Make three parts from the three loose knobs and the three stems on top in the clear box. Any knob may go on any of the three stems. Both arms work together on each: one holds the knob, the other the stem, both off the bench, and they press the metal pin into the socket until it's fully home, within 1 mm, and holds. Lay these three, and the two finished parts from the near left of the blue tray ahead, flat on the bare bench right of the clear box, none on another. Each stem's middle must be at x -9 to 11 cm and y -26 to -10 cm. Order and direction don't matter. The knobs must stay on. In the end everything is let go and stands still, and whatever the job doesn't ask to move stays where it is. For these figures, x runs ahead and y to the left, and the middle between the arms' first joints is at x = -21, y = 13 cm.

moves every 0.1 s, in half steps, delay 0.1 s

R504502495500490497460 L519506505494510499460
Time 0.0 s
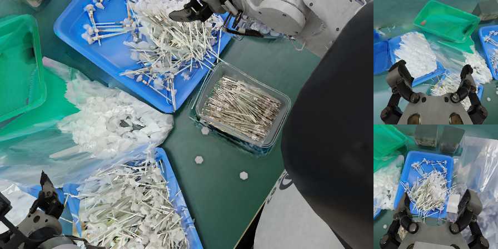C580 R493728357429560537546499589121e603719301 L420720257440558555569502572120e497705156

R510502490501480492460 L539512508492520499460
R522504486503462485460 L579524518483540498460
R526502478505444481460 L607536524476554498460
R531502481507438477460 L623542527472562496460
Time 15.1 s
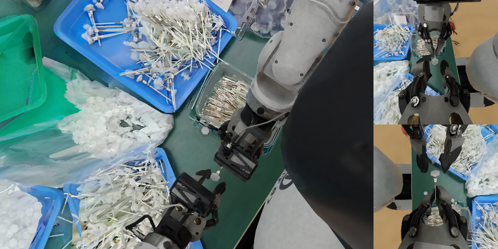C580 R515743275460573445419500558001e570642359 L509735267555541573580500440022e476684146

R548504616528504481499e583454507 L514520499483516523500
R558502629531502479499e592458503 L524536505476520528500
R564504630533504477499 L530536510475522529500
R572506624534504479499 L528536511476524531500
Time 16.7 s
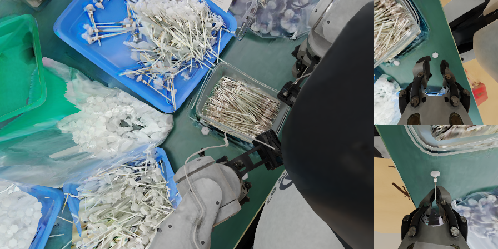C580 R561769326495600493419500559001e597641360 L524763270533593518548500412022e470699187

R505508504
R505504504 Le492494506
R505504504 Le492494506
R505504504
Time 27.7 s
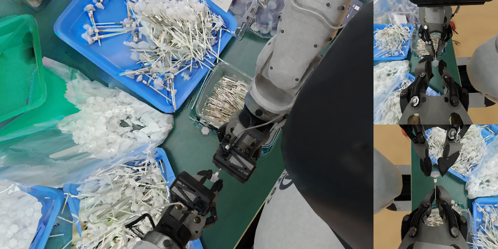C580 R513744272458571443419500559001e560639355 L509736268555539574580500441014e471680148

R499498496 L500500500500500500508
R499498498
R500500500
hold
R507502510502502499499 L498496497
R513504520505502496499 L496494495498498501500
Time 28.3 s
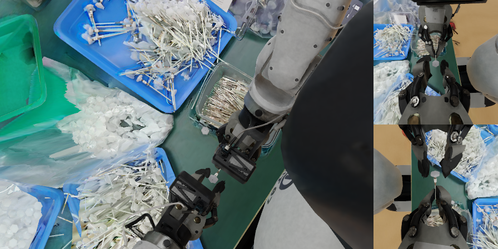C580 R513743272458571443419500559001e561638355 L509736268555539574580500441022e471680148

R528504557514500489499 L491502504492492506500
R538502587521500484499 L490514513486488511500
R546498616527502482499 L493530530478482514500
R554496627531502481499e582440503 L495542546473476518500
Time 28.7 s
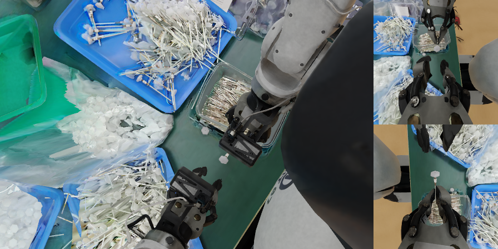C580 R520744285466580451419501559001e567631356 L506739269546549574585500447022e471681149

R564498627533502480499e583450500 L503546553472476519500
R571502619530502480499 L504548555472476519500
R580506615531502479499 L504548555472476519500
R584510614531502479499 L501550554471474517500
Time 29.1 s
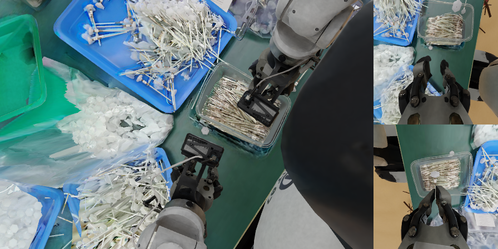C580 R534745310480593470419501559001e580620355 L505750279523570567593504464022e474693160

R586516603530500480499e530476490 L503550553477480515500
R582522598528502481499e519490495 L504552552481484512500
R565548566519502485499 L502542536489490506500
R553572543513502490499 L504530525
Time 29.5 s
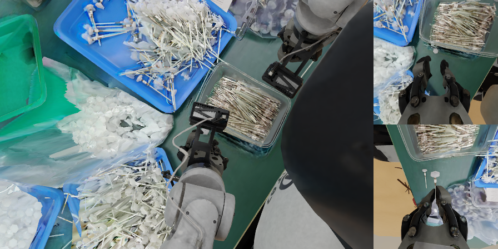C580 R550750330493599490419500559001e584617353 L505760289507582557597508477022e478704176

R544586512504502495499 L498516511
R535588496 L498506504
R521566491
R512546493
